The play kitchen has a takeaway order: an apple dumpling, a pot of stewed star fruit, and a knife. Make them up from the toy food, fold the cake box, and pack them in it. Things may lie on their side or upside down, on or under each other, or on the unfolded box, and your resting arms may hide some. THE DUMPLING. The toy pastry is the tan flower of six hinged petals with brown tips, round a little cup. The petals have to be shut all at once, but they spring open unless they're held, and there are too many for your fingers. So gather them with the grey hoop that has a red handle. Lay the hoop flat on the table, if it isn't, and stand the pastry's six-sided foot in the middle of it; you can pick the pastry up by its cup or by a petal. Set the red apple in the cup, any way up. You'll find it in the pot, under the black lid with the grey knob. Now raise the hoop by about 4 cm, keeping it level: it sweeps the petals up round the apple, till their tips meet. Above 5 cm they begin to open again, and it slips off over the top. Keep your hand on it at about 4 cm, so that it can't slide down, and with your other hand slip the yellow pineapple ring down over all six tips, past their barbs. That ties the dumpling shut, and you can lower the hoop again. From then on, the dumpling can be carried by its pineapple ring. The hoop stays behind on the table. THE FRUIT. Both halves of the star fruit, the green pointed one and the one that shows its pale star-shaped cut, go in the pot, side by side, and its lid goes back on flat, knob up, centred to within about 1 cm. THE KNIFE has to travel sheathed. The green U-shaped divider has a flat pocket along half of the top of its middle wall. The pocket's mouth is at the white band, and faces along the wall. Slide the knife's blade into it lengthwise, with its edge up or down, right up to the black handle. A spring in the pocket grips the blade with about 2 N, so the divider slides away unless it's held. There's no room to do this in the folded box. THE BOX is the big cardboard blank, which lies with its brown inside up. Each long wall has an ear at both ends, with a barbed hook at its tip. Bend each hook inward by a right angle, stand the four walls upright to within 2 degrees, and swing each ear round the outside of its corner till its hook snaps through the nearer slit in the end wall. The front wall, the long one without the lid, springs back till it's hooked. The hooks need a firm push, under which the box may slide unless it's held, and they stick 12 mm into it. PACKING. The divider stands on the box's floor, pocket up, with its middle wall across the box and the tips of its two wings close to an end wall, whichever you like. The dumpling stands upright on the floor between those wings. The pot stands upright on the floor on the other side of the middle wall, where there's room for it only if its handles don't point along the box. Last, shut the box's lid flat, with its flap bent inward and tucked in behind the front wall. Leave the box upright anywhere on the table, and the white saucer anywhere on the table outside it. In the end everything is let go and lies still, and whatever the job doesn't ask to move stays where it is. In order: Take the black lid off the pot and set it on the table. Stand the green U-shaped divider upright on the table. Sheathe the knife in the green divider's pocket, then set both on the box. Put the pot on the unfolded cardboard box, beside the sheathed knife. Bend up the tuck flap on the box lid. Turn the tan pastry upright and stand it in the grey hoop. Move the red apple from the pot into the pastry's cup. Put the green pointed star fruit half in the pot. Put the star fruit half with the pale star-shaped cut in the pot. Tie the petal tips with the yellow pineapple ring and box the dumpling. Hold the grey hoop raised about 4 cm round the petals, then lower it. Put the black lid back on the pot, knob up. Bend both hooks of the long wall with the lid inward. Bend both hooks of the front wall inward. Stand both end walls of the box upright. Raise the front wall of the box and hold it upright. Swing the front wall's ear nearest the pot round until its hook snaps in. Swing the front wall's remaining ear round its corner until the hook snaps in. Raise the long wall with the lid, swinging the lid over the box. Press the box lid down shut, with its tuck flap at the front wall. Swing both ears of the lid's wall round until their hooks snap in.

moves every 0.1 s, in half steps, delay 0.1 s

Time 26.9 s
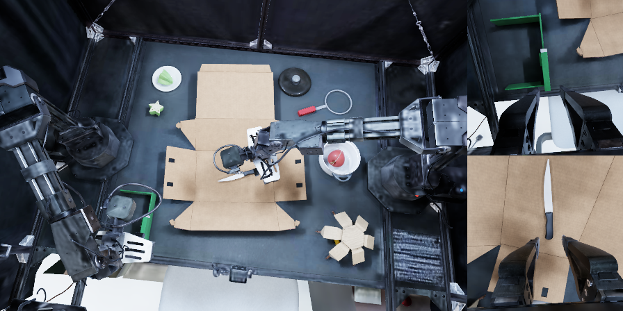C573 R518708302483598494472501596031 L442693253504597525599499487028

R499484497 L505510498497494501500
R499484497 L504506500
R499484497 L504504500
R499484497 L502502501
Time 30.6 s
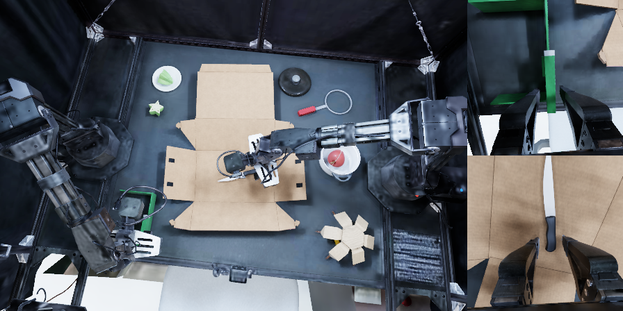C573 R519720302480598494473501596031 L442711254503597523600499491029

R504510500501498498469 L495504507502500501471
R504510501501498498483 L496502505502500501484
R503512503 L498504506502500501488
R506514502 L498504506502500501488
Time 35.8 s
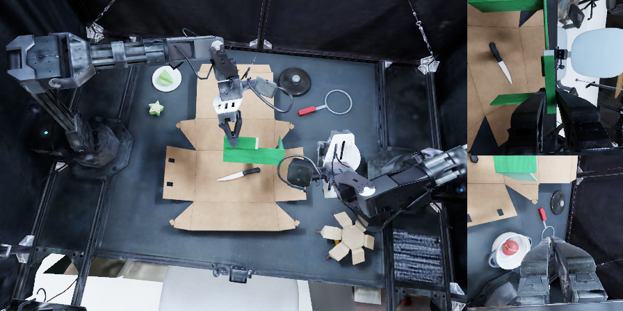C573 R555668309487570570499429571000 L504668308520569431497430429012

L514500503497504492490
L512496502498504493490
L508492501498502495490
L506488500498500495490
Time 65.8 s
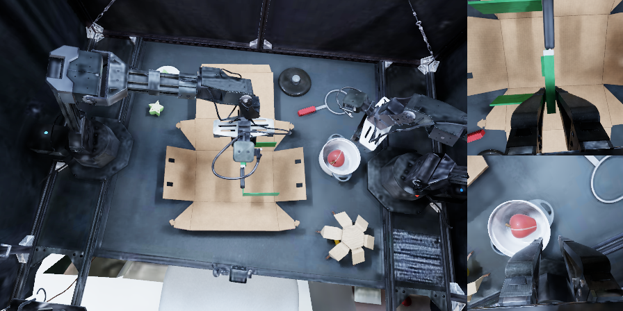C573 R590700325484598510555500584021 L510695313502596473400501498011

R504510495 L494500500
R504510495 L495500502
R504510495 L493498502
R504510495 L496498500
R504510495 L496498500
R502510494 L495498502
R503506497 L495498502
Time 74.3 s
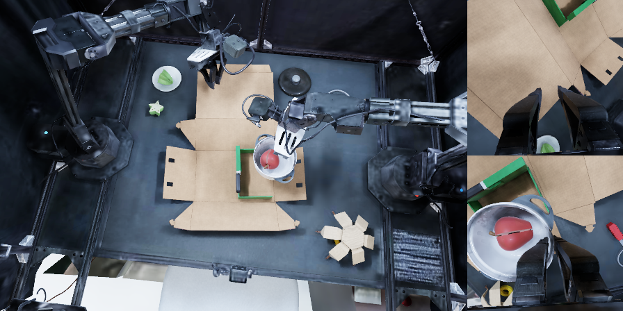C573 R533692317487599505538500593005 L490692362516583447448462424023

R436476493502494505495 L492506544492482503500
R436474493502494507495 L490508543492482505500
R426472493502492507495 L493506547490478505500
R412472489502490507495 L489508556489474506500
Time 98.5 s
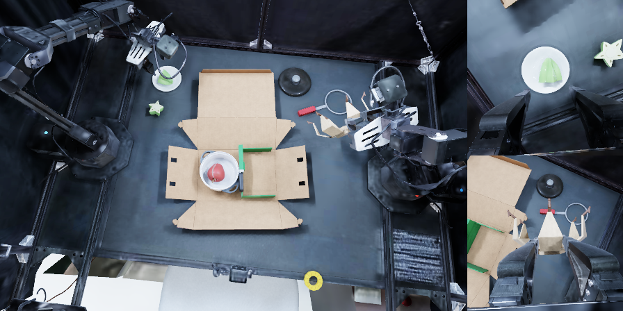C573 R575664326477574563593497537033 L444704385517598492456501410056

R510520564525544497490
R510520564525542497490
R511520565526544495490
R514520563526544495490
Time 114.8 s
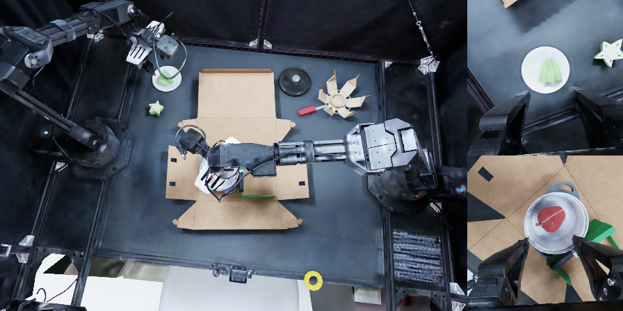C573 R492700298487598512559498581061 L444704385517598492456501410056

R492494505
R492492503
R492492503
R492492503
R492492503
R492492503
R492492503
R492492503
R493494506
R492492503
R492492503
R494492504
R492492503
R492492503
R492490503
R493492502
R492492503
R493494502
R495494502
R494494504
R493494502
R493518506499510502500
R494540510499520502500
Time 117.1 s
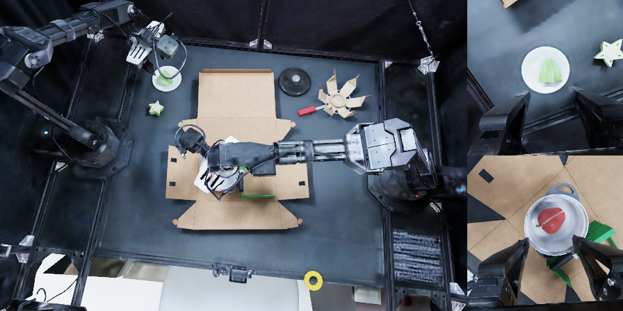C573 R491700298487598512560498580061 L444704385517598492456501410056

R497558514499528502500
R500568517499528502500
R501558513500518500500 L500528496500490500500
R500546511502508501500 L499558491500482500500
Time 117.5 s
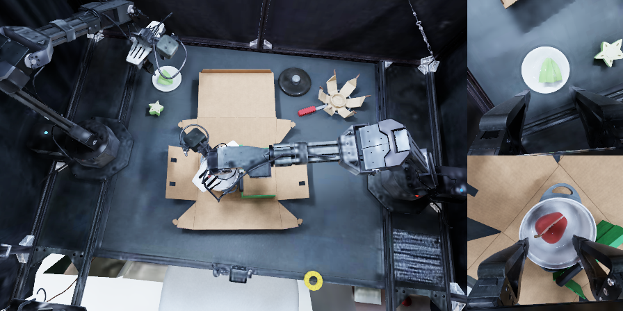C573 R491709300488598513571499571061 L444705386517598493457501410056

R499528508 L499560487497482501500
R500522506 L497552486497490501500
R500522504 L497544486
R500520506 L499538487
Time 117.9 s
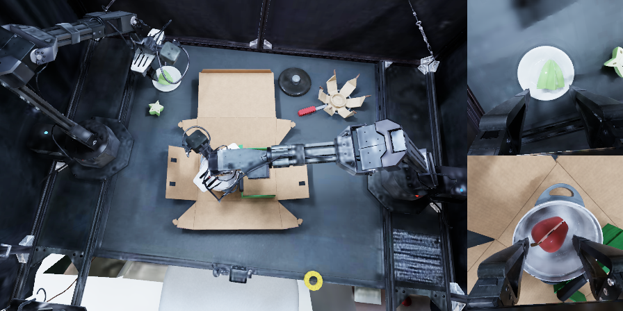C573 R491715301488598514572499570061 L443713385518598495465501406056

R500518506 L499534487
R500512504 L501526487
R502508501 L500520489
R501504503500502500460 L499514491
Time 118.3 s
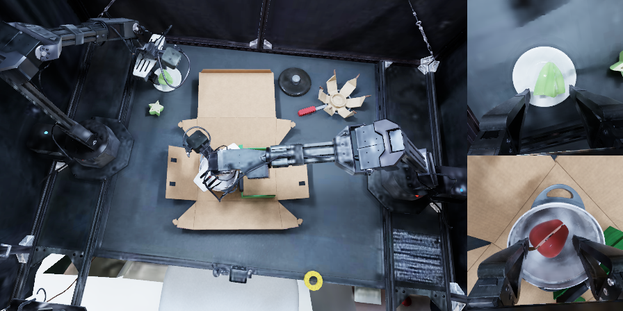C573 R491717301488598514572499570061 L443718385518598495466501406056

R499504502500502500460 L499510491
R500502500500502500460 L499506491
R499502502500502500460 L501506492
R500504500500502500460 L499506491
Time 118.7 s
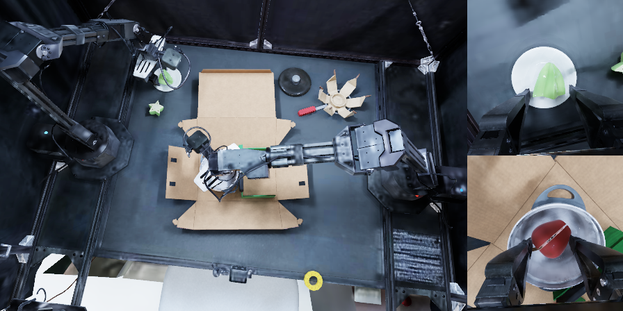C573 R491717301488598514572499570050 L443718384518598495466501406056

R500502500500502500460 L499506491
L501504492498502499460
L501504492498502499460
L498506493497502501460
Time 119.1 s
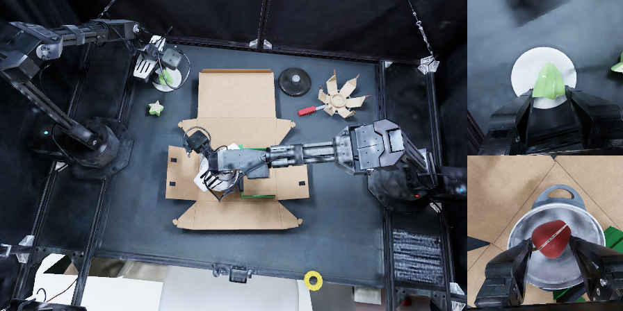C573 R491717301488598514572499569050 L443719384518598495466501406042

L499504491499502502460
L498504493499502502460
L498506493499502502460
L498504493
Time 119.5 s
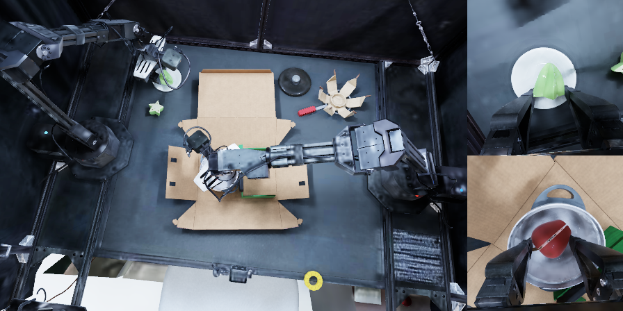C573 R491717301488598514572499569050 L443719384518598495465501406041

L498506493
R499472502 L498504493
R499442502 L498504493
R498414499 L498504493
R494426500 L499506491
R494400500500502506490 L498456493
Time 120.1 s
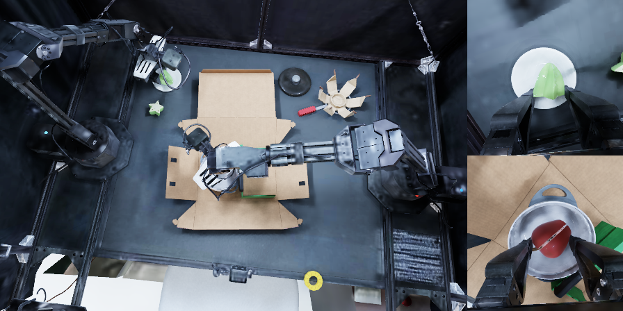C573 R492713302492599515573496568050 L443719384518598495465502406041

R496366500499506508490 L498408493
R515370512499508508490 L501388498501498498490
R533392526500508511490 L506394502503496499490
R545416534500508511490 L506404500503494499490
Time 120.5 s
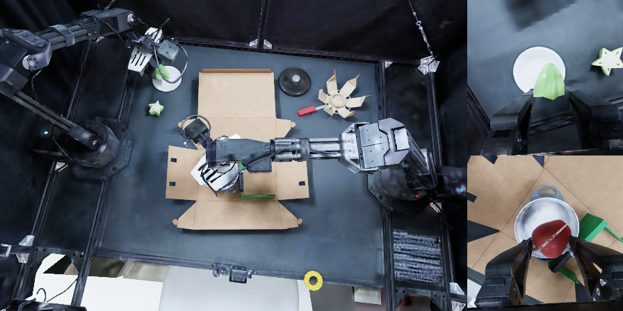C573 R494699303493599515575496566050 L442706383517598493466499406041

R537442527500506506490 L506430502
R544458530500506506490 L518446481503496499490
R558472533500506504490 L533450464
R566474541500506506490 L543446450501496496490
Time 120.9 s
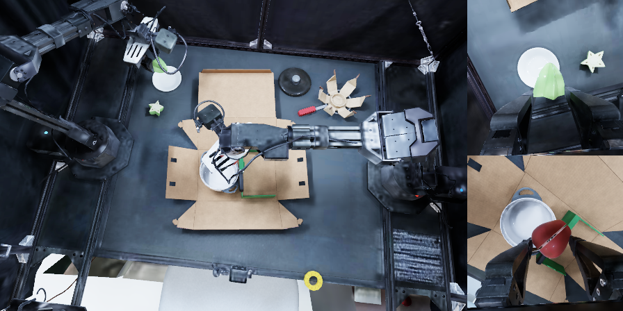C573 R501693308492599515578496562050 L444695380517598494470499405041

R546474531500504506490 L532462467
R546478531500504506490 L532478463503498499490
R555482530500504504490 L540488451503496499490
R565482536500504504490 L551492434503498499490
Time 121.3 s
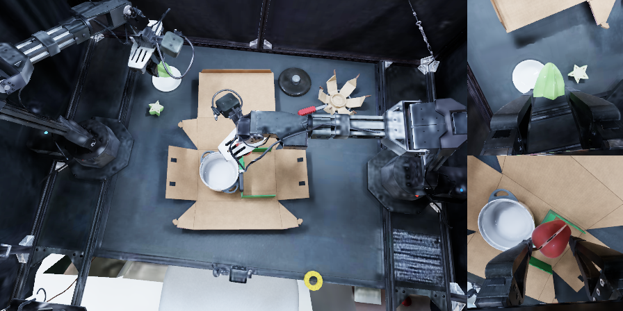C573 R511692315492599515581497559050 L450690373517598494472499404041

R548482531500502504490 L537496450
R548484531500502504490 L535498449501498498490
R556486532500504504490 L537498444501494498490
R564486535500504504490 L546500430
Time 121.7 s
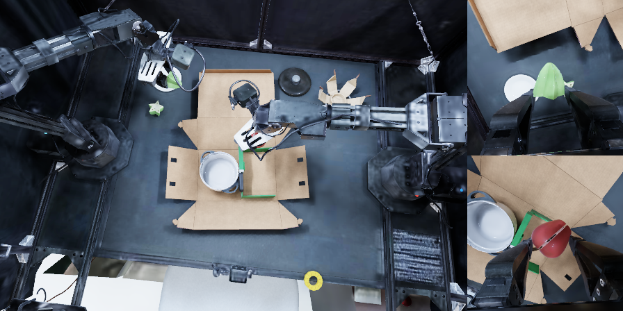C573 R520692321493598516583497556050 L457690363518598495475500403041

R548486531 L537498450
R550488532501502503490 L534500451501498498490
R556492532501502503490 L538498446501494498490
R565490538500504504490 L546498432501496498490
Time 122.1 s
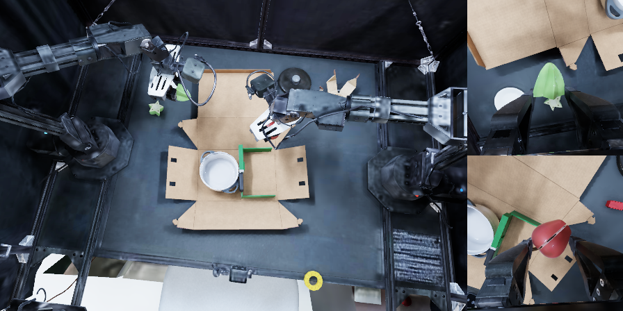C573 R530691327493598516585498553050 L464690353518598495477499403041

R548492531 L535498449
R549494530499502502490 L536500452502500501490
R555494530499502502490 L542500448502496501490
R565496538499504502490 L553496435501496498490
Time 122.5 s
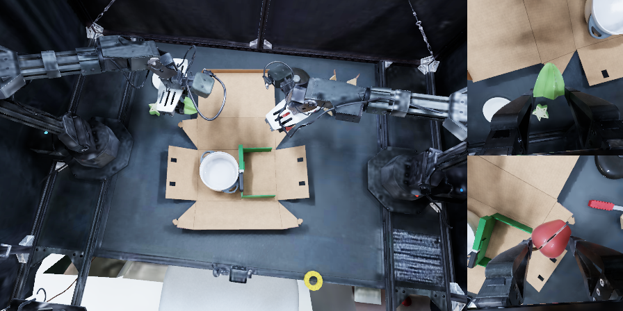C573 R541691334493598516586498550050 L470690341518598495481499402041

R549494530 L543494450
R550498530502504501490 L544494453
R555498530502502501490 L548494448501496496490
R564498540501504503490 L555494436
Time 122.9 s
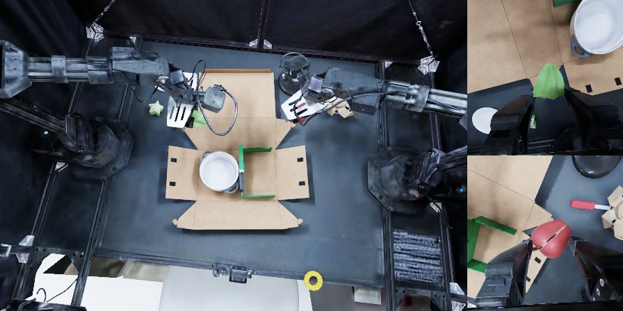C573 R549691339493598516588499548050 L476690333518598495483498402041

R548498531 L545492451503500497490
R549500530499504502490 L545492451501498498490
R555500530500502500490 L549494446
R564500540500506500490 L553494435501496498490
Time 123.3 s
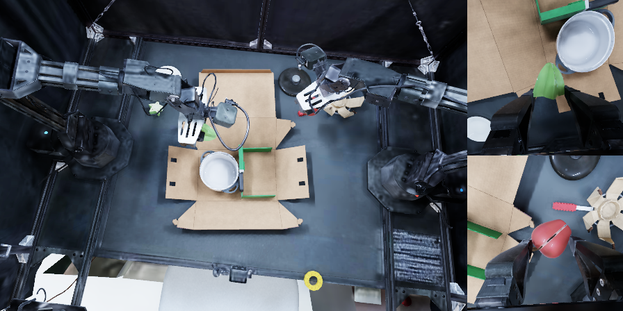C573 R560690346493598517589499545050 L484690321518598495485498401041

R549500530 L541494449
R547502527499504502490 L541494449
R553502529499502502490 L548492443501496496490
R564500540499504502490 L554492433
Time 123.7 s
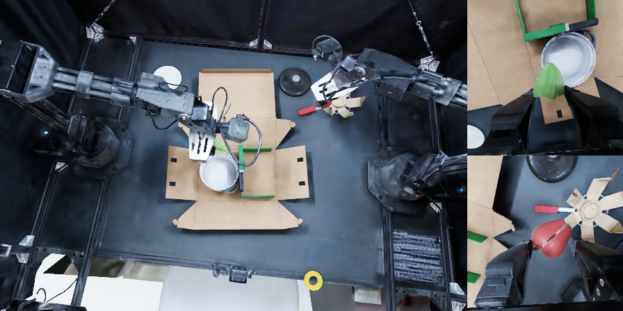C573 R568690351493598517591499542050 L490690313518598496487498401041

R549502530 L542490448
R549502530500504500490 L535510460501500496490
R550502530500502500490 L531528469501496498490
R557502535500504500490 L531536471
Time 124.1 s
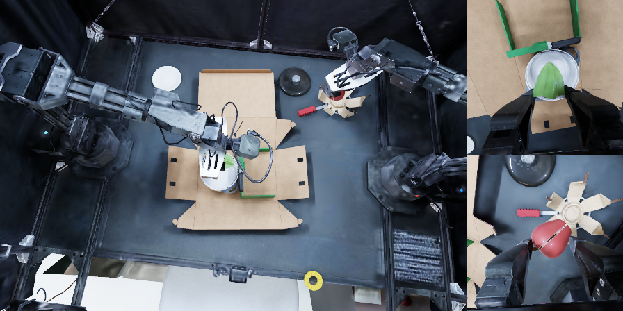C573 R578690358494598517592499539050 L495692304517598496489498401041

R546502531 L528526472
R531514519499502502490 L519510484
R519524512 L514498491
R514528508500500500490 L512492496
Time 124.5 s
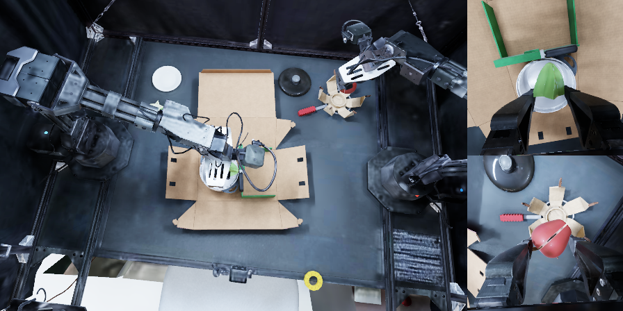C573 R586691363494598518593499536050 L498697301516599496490498401041

R511526504 L510492497
R509524504 L511492498
R507524503498500499490 L510492497
R509526504 L511492498
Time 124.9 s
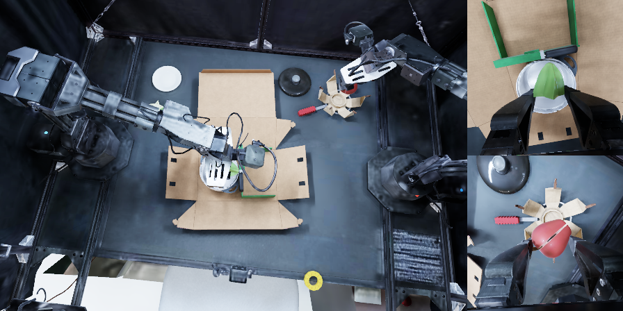C573 R588694364493598519594500535050 L498697301517599496490498401041

R509526504 L510490497
R507524503 L509492499
R504518501 L511490498
R503514499 L510490497
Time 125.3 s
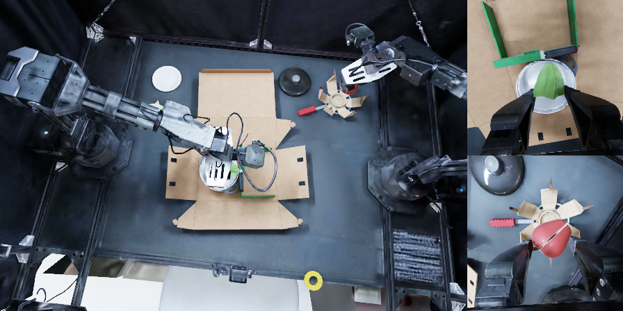C573 R590696365494598519594499534050 L498697301517599496490498401041

R501512498 L511490498
R499512497 L511490498
R499512497 L510490497
R499510497 L510492497
R500510496 L510490497
R500510496 L510490497
R499508497 L510492497
R499508497 L510490497
R499508497 L510490497
R499508497 L510490497
R499508497 L508492497
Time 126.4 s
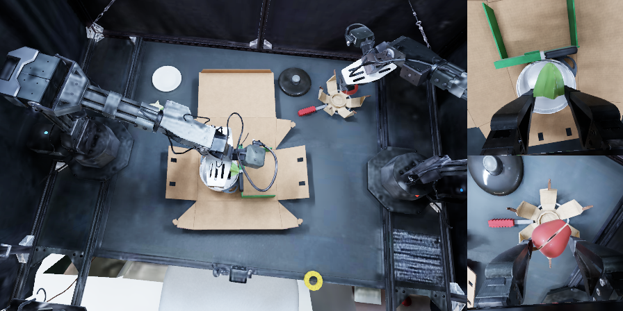C573 R590697365494598519594499534050 L498697300517598497490498401041

R499508497 L505496498
R499508497 L504494500
R497508497 L504494500
R499508497 L503496499
R499508497 L503496499
R499508497 L504494500
R499508497 L503496499
R499508497 L504496500
R499508497 L503498499
R499508497 L504494500
R499508497 L504496500
R498508499 L503496499
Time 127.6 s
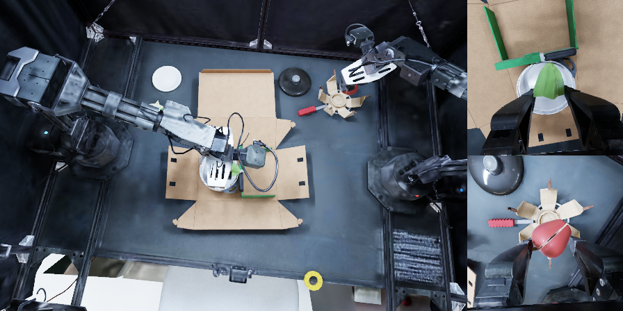C573 R590697365494598519594499535050 L499697300518598497490498401040

R498508499
R499508497
R499506497
R499506497
R501506498
R499506497
R499506497
R498504499
R500528496 L497524503
R500552494 L492552505
R501566492 L486572508
R501570492 L481582510
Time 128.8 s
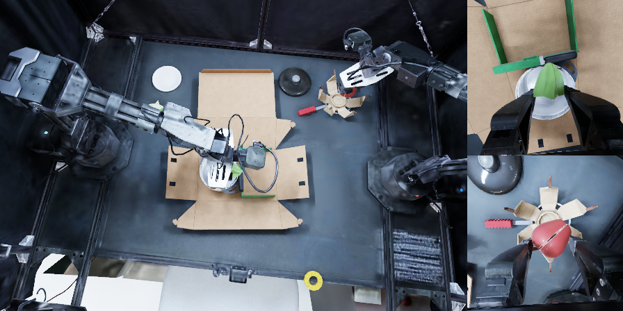C573 R590702365494598518594500535050 L500700300520598496489498401040

R501560492 L483570511
R500552494 L481560510
R500542494 L479556509502498505490
R500534494 L481548510502498505490
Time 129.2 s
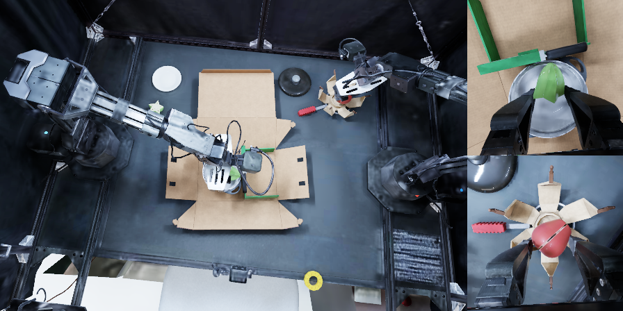C573 R591712364494598518594500535050 L499710300521598496489499401040

R498524495 L484536509
R501524492 L486530508
R498516493 L486520508
R500512494 L487516506
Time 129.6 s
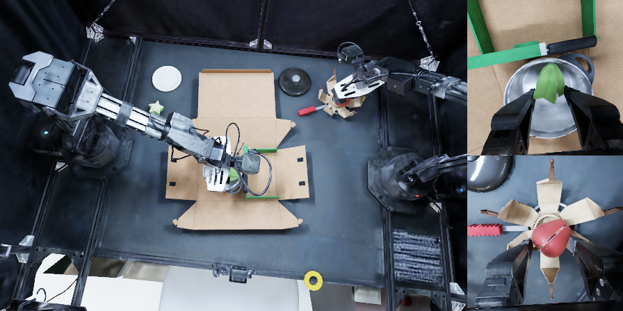C573 R591714364493598519594500535050 L498714301521598497489499401040

R500510494 L488512508
R500510494 L489512506
R498508493496500499514 L489512506500498504514
R500508496496500499513 L489512506500498504508
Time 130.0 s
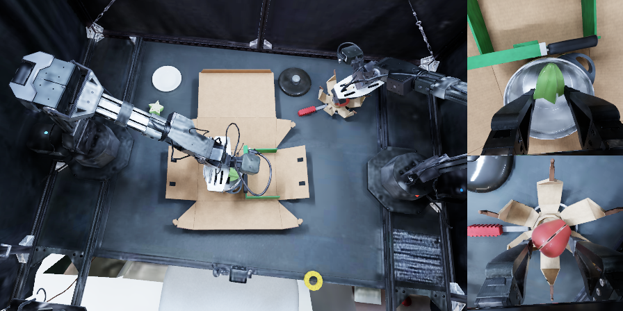C573 R591714364493598519594500535050 L498714301521598497489499401040

R500508494496500499511 L488510508500498504506
R500506496 L486510508
R500506496 L489510506
R500506496 L489510506
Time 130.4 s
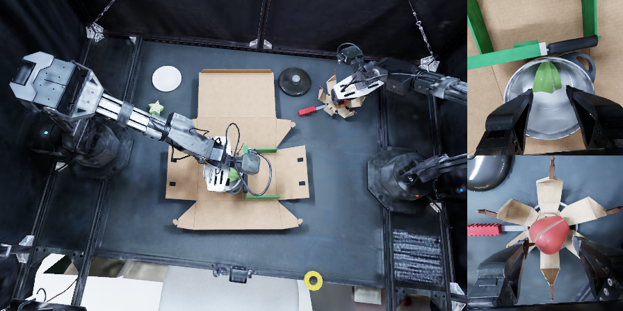C573 R591715364494598518594500535061 L498714301521598497489499401048

R498506495 L489510506
R500506496 L488512508
R498506495 L489510506
R497458497 L486468508500498504516
R500412496 L488422508500498504516
R490384481501502503500 L482392519499498502509
R486386464501502503500 L474388529
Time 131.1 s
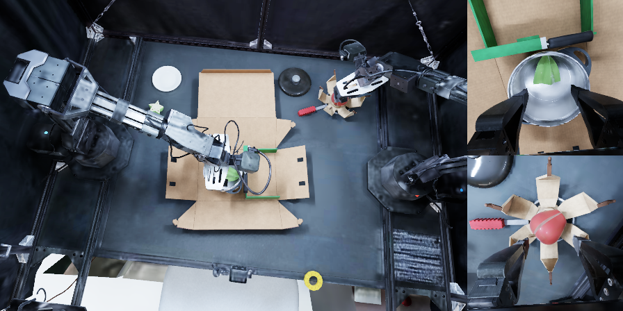C573 R592707363495599516594499534061 L496707301518598497490499401062

R480428441501504503500 L458428548
R476464429500504500500 L449464560499500497500
R477488420500504500500 L438494566
R488496444 L452504546
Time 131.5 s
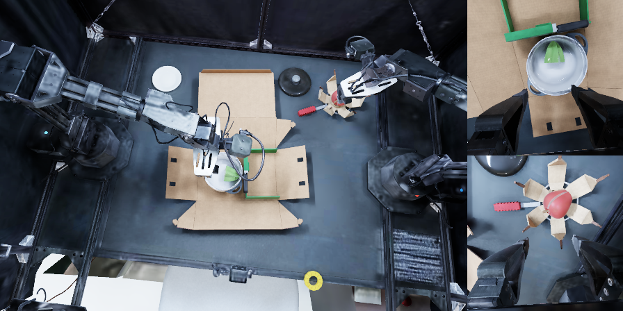C573 R588696351495599516596500529061 L489695309520598497488499401063

R489498444498502499500 L451506543
R489502434498504499500 L444508549499502504500
R485502417498504499500 L436506561
R489502440 L452506546
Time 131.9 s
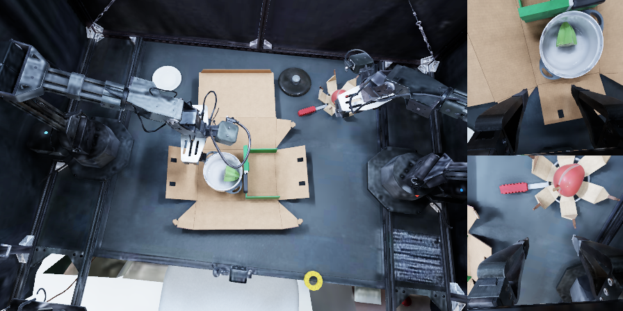C573 R585696340495599515597501526061 L481695317520598497487499401063

R490502443499500497500 L449508543
R490502436499504497500 L441510546
R486502420497504497500 L435510558499500502500
R489500444 L450512541
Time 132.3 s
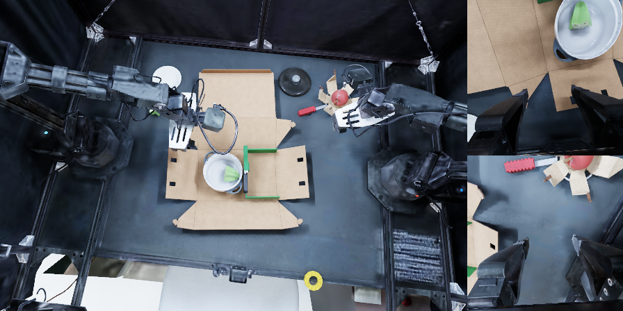C573 R583696330496599514597500523061 L475695324521598497486500401063

R491502445499500497500 L450512541
R490504436499504497500 L442512544
R486502420498502499500 L433512558499498504500
R492502443 L450512541498498506500
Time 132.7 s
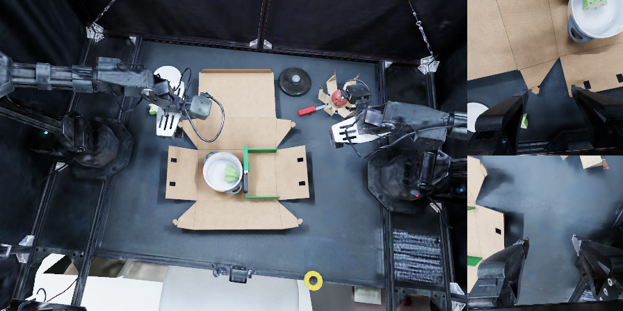C573 R580696319497599513598501519061 L467695332521598497485501401063

R493502446499502497500 L449512538498498506500
R490502436499506497500 L441514541498500506500
R486502420497504497500 L432514553498498506500
R488502444 L449514536496498505500
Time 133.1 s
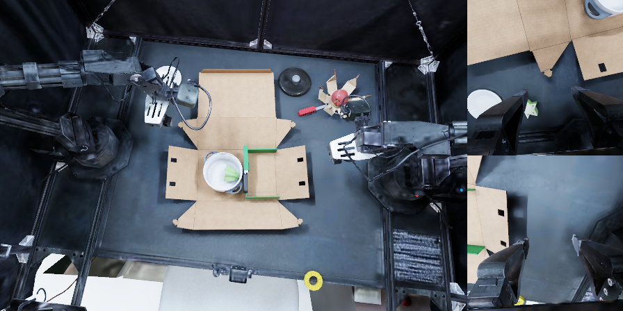C573 R579696308498599512599500515061 L459695341521598498484502401063

R487500446499500497500 L450512534496498505500
R482498437501504498500 L442514538496500505500
R480496419499502497500 L432514549496498505500
R485498445 L449514532494496504500
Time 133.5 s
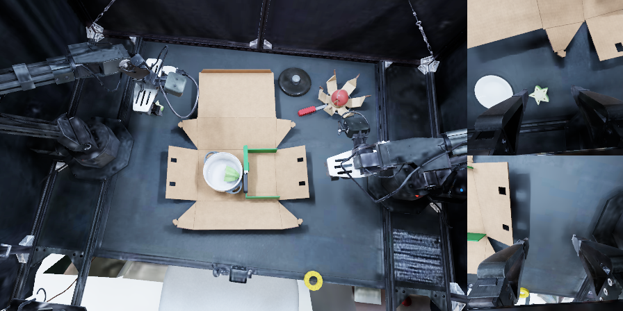C573 R577696296499599511599500512061 L451695349521598499483503402063

R485498445498502499500 L462534520494496504500
R482498435498506499500 L467554513494500504500
R480496419498504499500 L466566517494500504500
R486498443 L472552511494498504500
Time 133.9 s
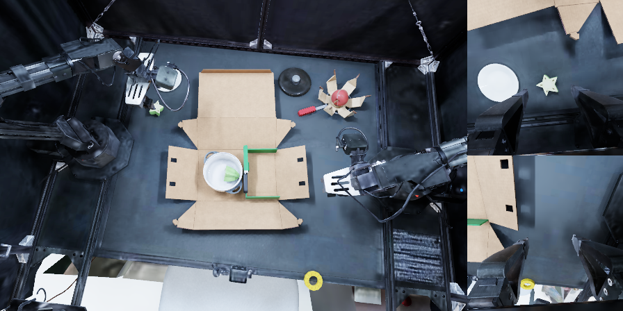C573 R574696286500599510600500509061 L445699355521598500483503402063

R486498443500502500500 L483532500494496504500
R481496433498504499500 L488520491492498503500
R481496417498504499500 L491516490492498503500
R486496441 L490516492494498504500
